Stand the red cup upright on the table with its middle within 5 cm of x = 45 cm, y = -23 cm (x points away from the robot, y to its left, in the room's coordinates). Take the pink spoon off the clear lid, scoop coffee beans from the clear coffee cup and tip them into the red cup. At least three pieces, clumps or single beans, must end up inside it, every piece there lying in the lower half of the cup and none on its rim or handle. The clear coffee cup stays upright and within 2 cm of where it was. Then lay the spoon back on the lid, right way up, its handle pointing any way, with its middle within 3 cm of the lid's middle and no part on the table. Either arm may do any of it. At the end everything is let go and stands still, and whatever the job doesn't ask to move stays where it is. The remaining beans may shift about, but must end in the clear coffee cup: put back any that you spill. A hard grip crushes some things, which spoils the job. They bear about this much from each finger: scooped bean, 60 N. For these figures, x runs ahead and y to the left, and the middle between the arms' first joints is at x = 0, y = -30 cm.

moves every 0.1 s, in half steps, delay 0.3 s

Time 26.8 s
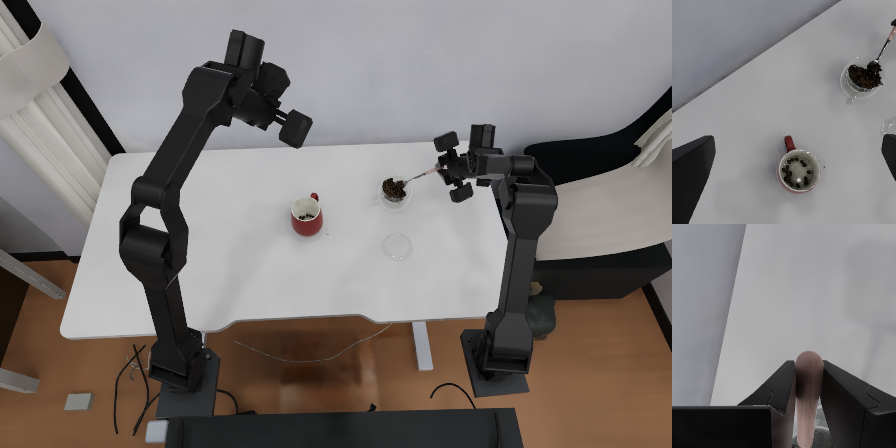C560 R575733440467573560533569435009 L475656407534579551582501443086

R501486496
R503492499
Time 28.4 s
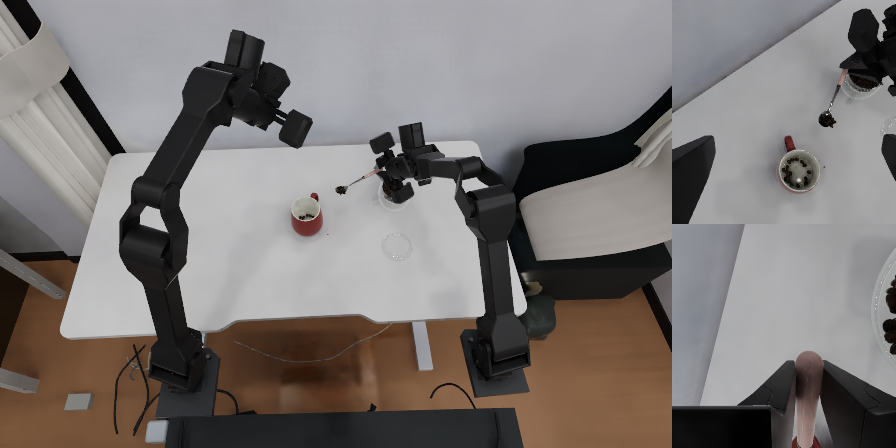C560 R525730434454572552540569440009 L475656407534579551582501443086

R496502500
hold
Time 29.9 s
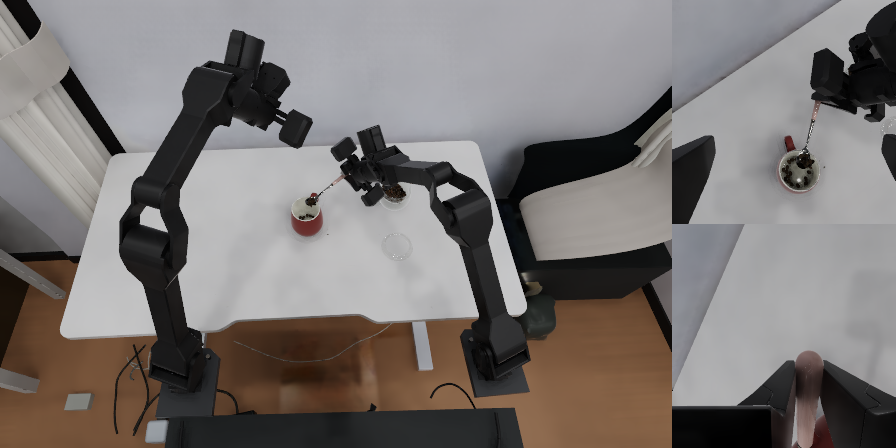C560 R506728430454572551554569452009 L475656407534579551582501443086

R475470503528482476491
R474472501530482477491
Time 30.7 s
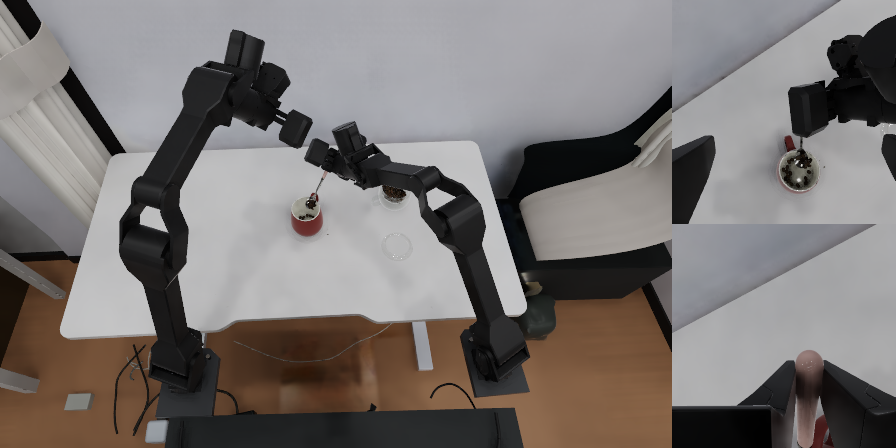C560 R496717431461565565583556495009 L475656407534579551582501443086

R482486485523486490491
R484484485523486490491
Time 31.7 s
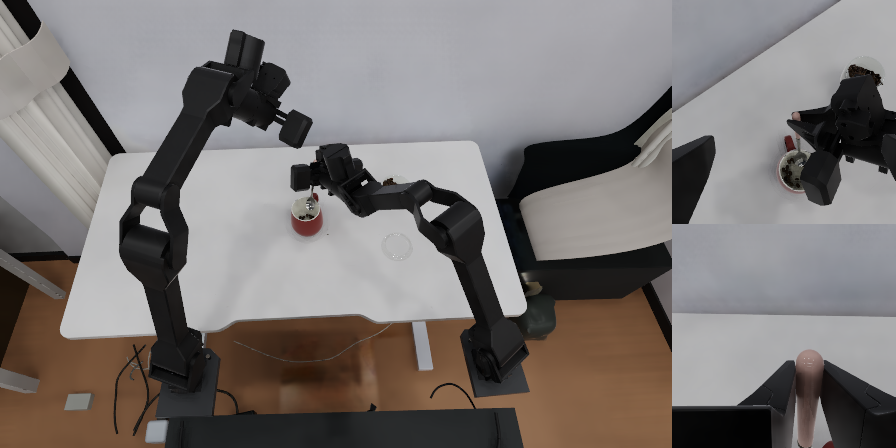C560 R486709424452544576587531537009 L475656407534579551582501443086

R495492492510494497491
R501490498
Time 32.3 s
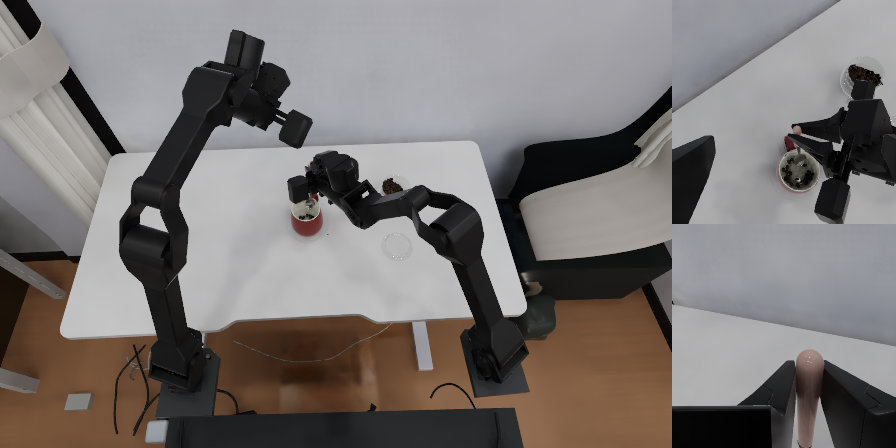C560 R483706419445535576584519551009 L475656407534579551582501443086

R564444512486518503491
R567448508489520502491
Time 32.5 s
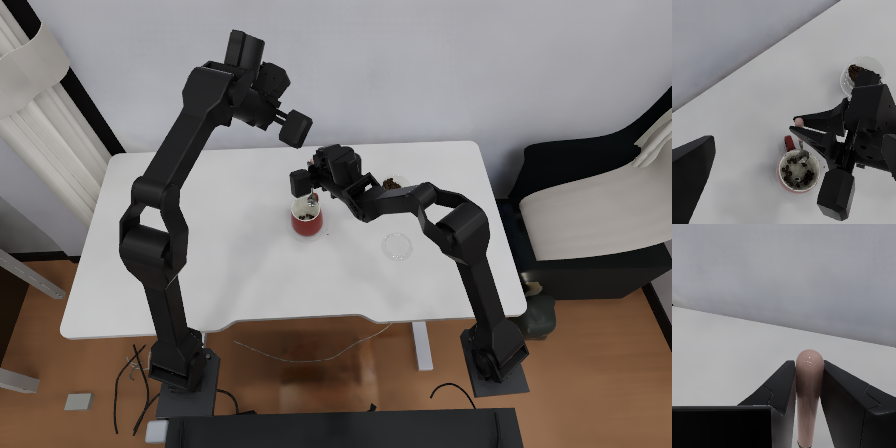C560 R485702421446537575584522550009 L475656407534579551582501443086

R552462505493516502491
R535476503495512502491
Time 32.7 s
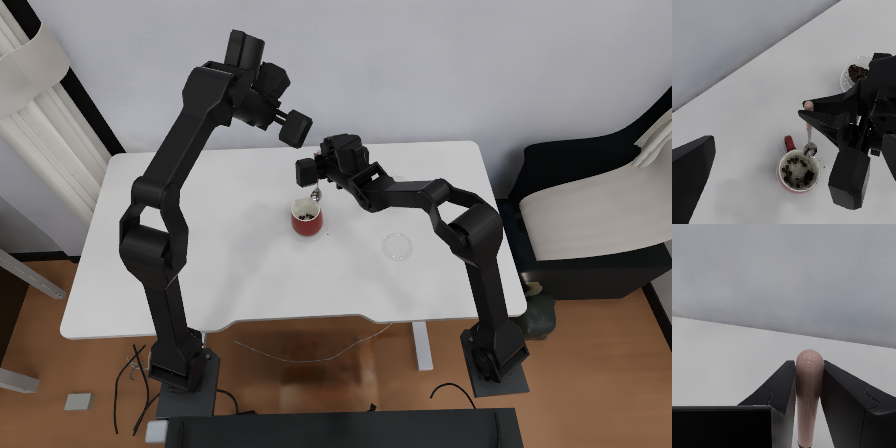C560 R491696422449540576586525544009 L475656407534579551582501443086

R519490501497506501491
R506498500
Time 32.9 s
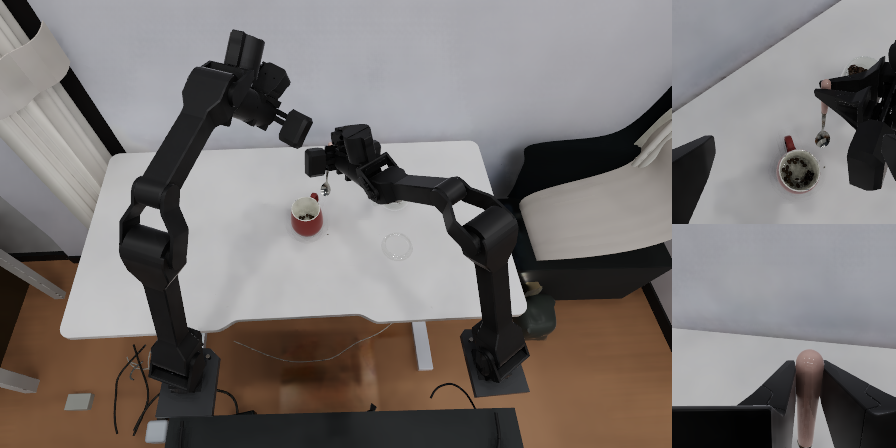C560 R497691423454542578589527537009 L475656407534579551582501443086

hold
hold
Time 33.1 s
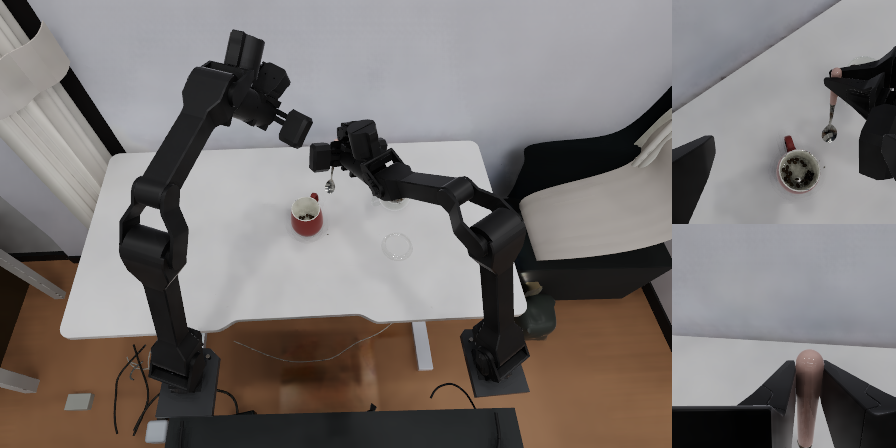C560 R500689424457543579590528534009 L475656407534579551582501443086

hold
hold
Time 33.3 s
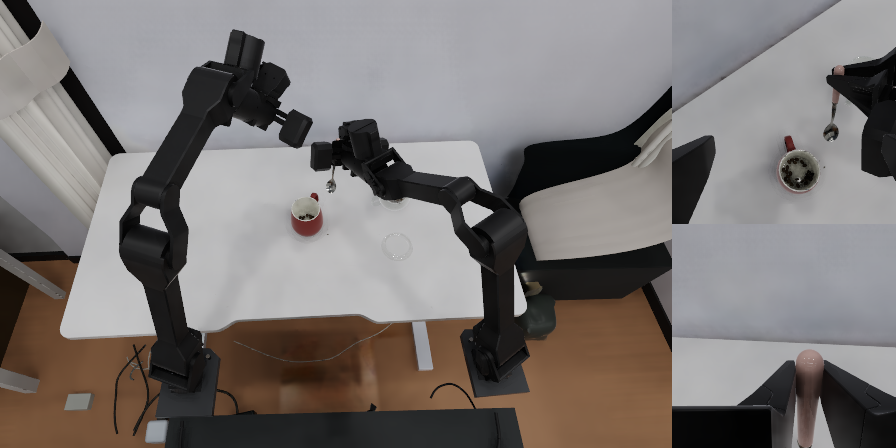C560 R501689424457543579590529533009 L475656407534579551582501443086

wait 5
R504506500497500503491
R516522502493504508491
R535550505484510513491
R552572505478516519491
R568592500471522525491
R581602495466526532491
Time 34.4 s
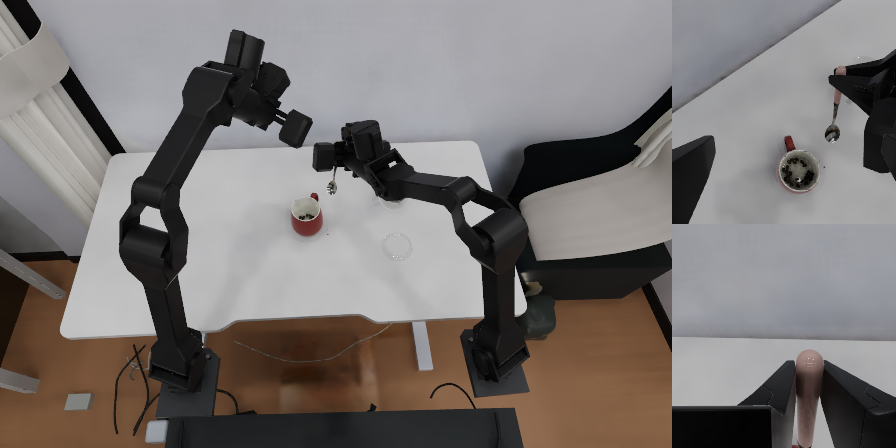C560 R503691424457544579590533530009 L475656407534579551582501443086

R591610485462530537491
R597614475461534541491
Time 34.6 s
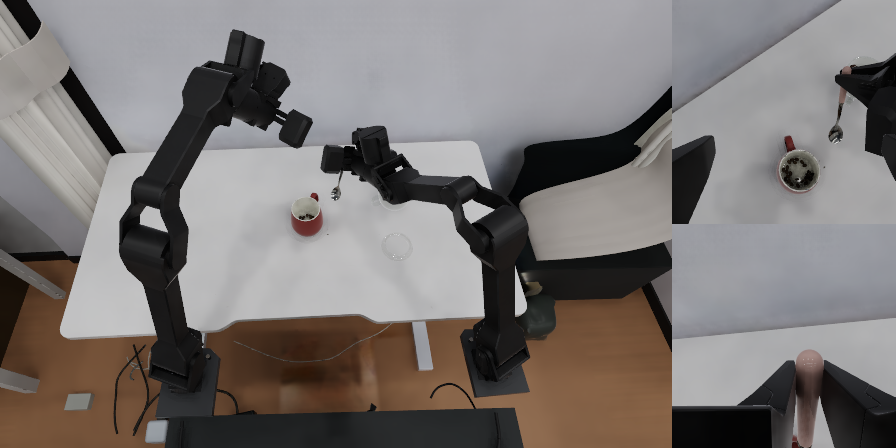C560 R509699424459548578589541521009 L475656407534579551582501443086

R602614464460538543491
R601608453460540543491
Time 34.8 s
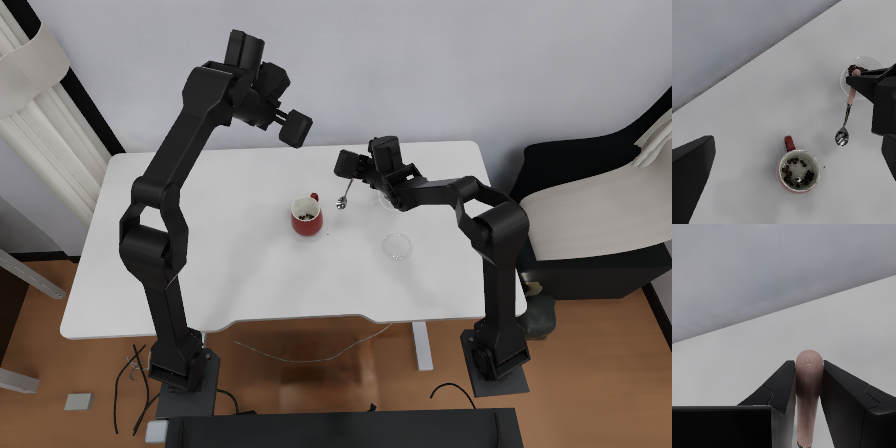C560 R517709423461552576585553507009 L475656407534579551582501443086

R596598440460540543491
R589586435462542543491
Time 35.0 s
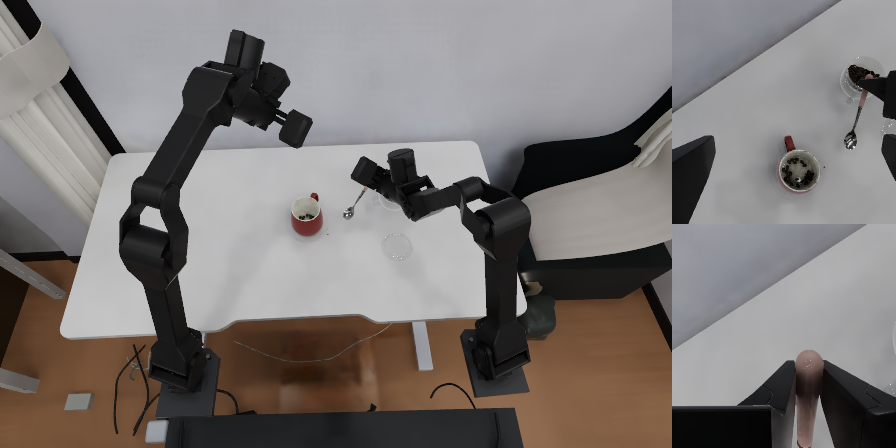C560 R528721420464557574576564488009 L475656407534579551582501443086

R578576431463540542491
R569564430467538537491
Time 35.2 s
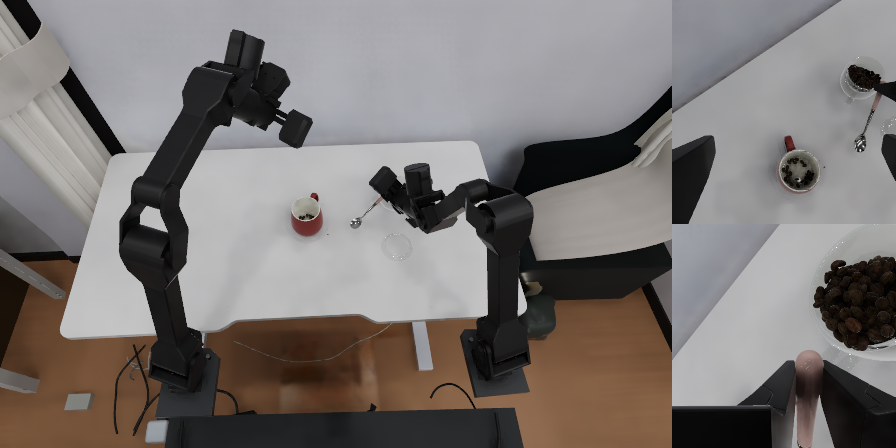C560 R536728416465560572566570473009 L475656407534579551582501443086

R558550437473534532491
R542538445477528528491
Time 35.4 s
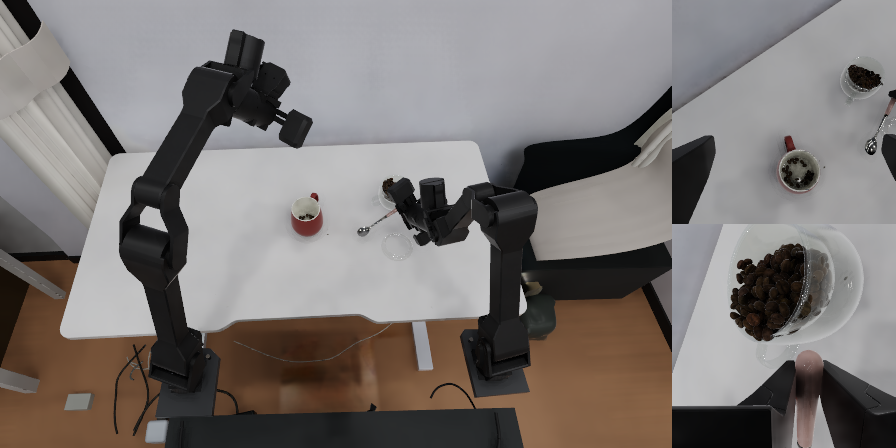C560 R547739408467565569545575451009 L475656407534579551582501443086

R531526458482522519491
R516516474489514511491
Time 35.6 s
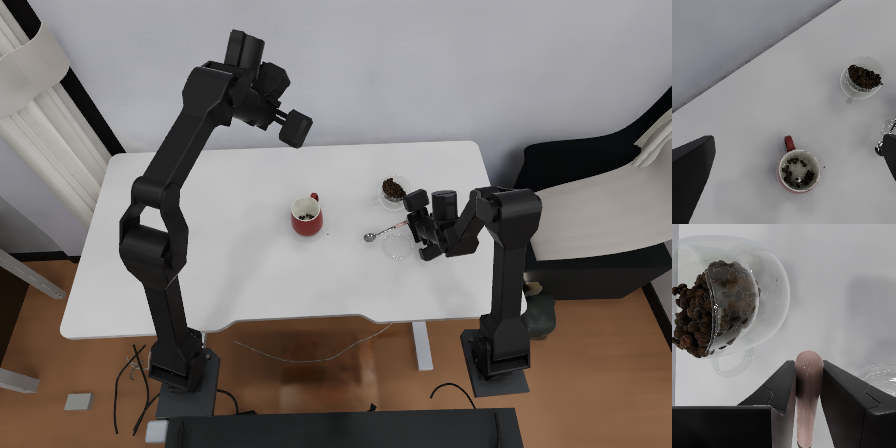C560 R553745401468568566528573438009 L475656407534579551582501443086

R505504491498504506491
hold
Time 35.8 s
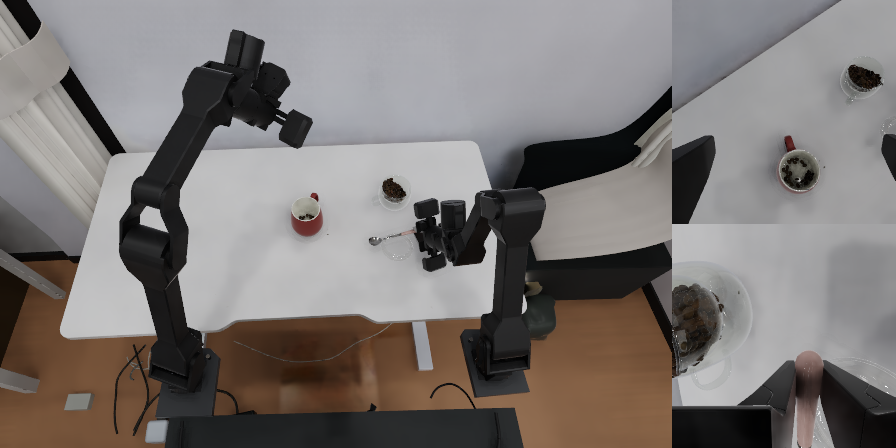C560 R557747397468569565518571432009 L475656407534579551582501443086

hold
hold
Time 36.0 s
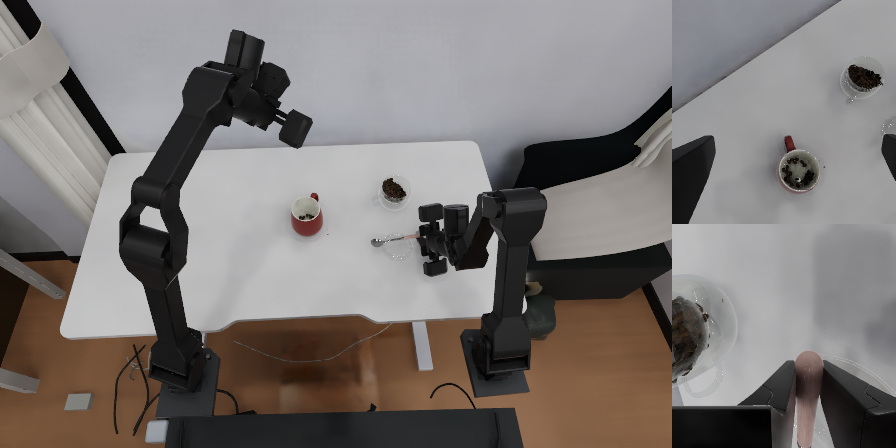C560 R559749394469571563511569428009 L475656407534579551582501443086

hold
hold
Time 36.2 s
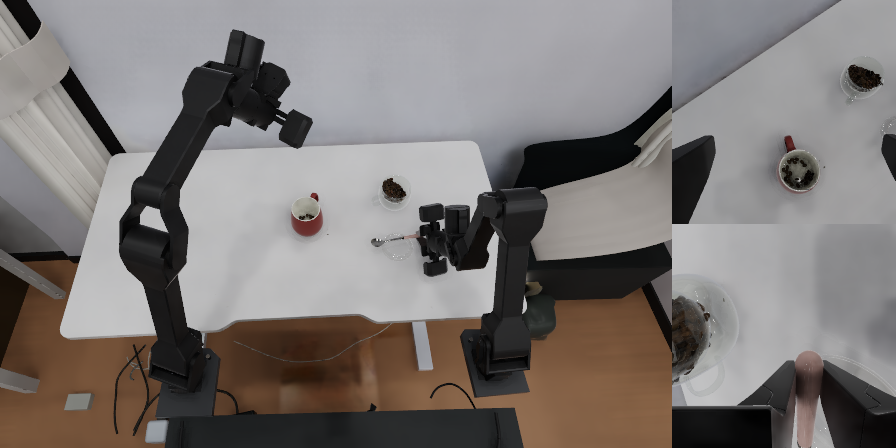C560 R559749394468570564510569429009 L475656407534579551582501443086

hold
R500504500
R503508499
R500510500
R500512504499498502491
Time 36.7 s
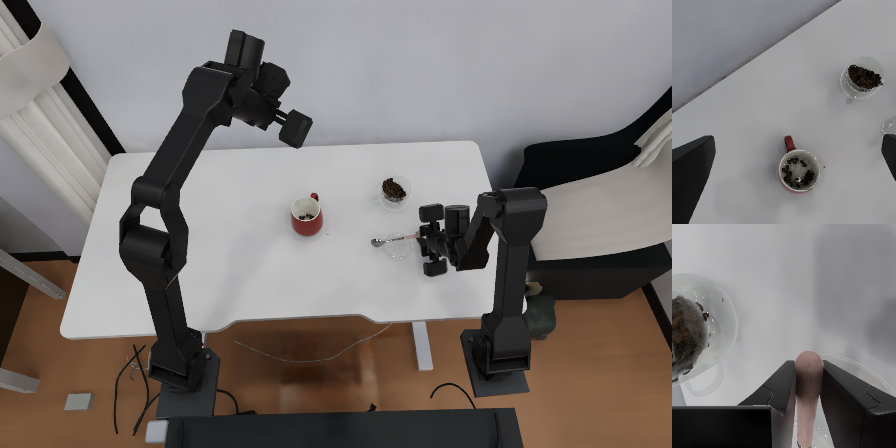C560 R559749393468570563510569428009 L475656407534579551582501443086

R499514502
R501512503
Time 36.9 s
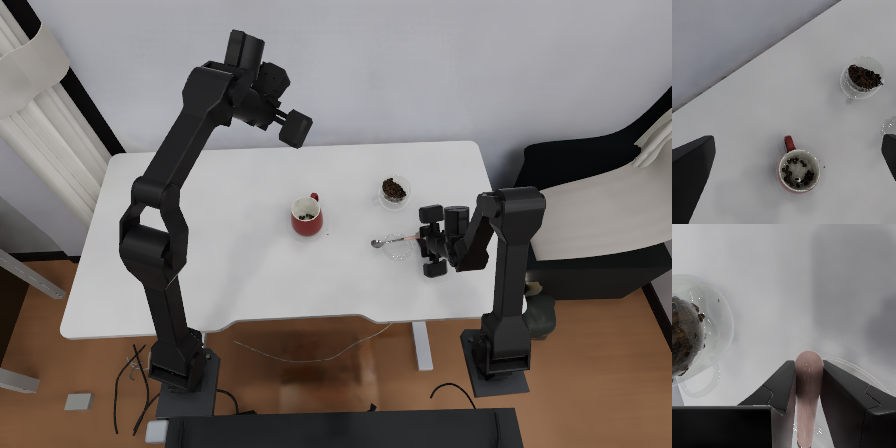C560 R559750393468570563510569428009 L475656407534579551582501443086

R499508502
R499506502
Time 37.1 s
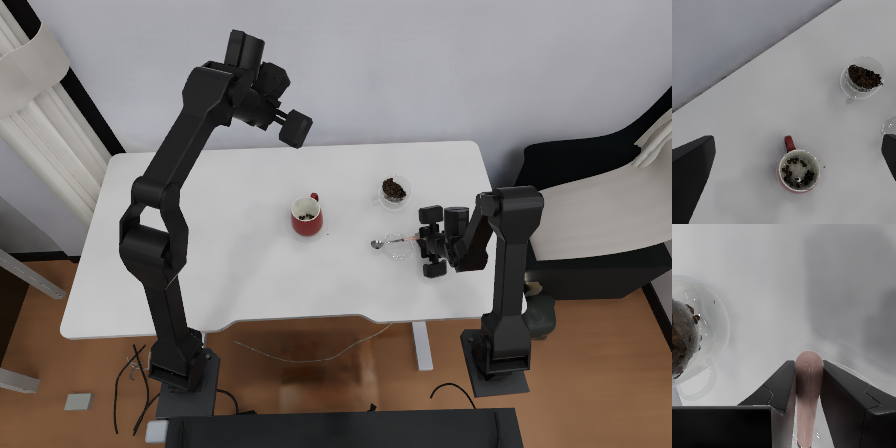C560 R559751393467570563510569428009 L475656407534579551582501443086

hold
hold
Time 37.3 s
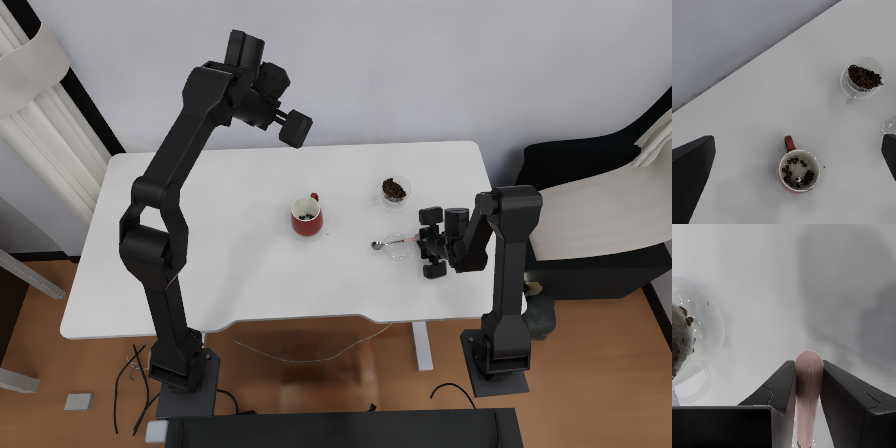C560 R559753393467571563510569428009 L475656407534579551582501443086

R499498502500500500517
R499498502500500500517
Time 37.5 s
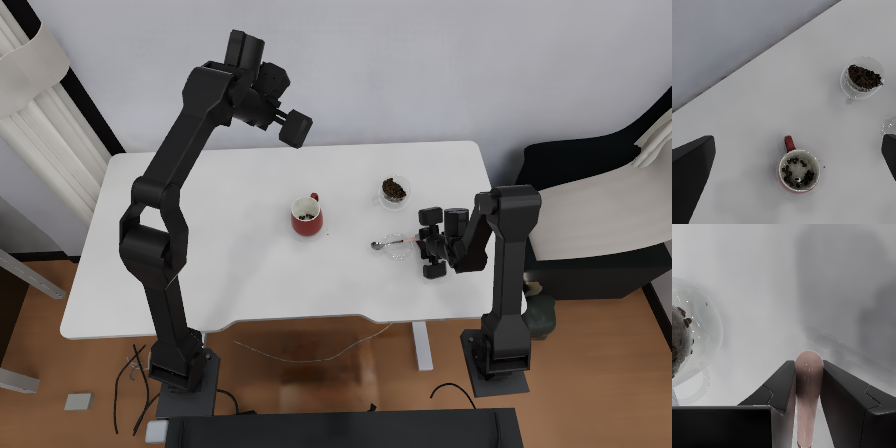C560 R559753393467571563510569428009 L475656407534579551582501443086

R499500502502500501516
hold
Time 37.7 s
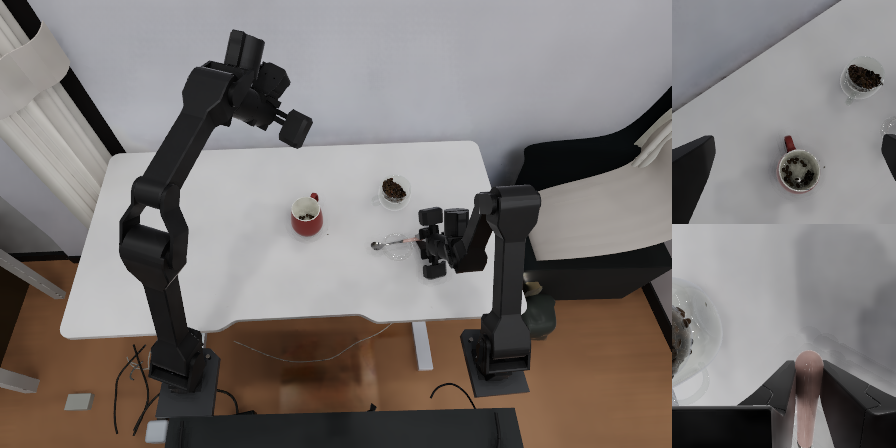C560 R559753393467571563510569428009 L475656407534579551582501443086

hold
hold
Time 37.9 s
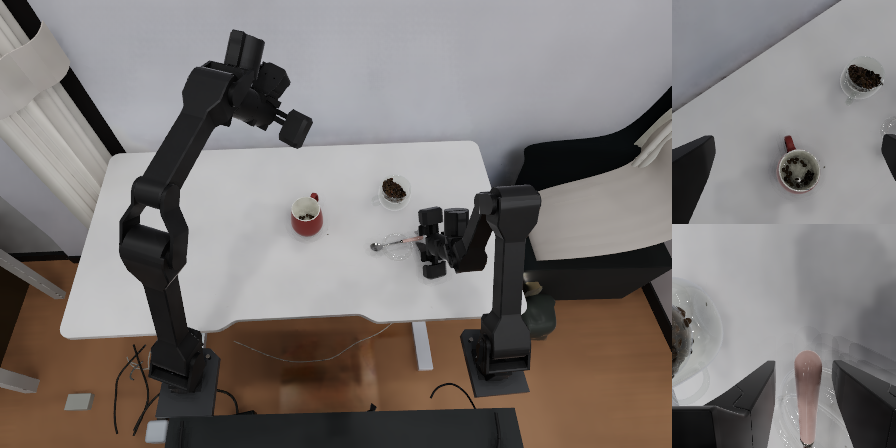C560 R559753394467570563510569428028 L475656407534579551582501443086

hold
hold
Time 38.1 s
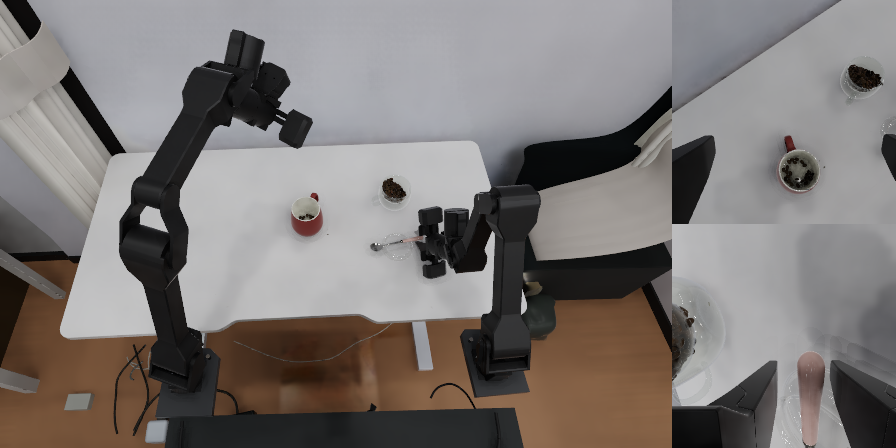C560 R559753394467570563510569429026 L475656407534579551582501443086

R503494493
R507486488
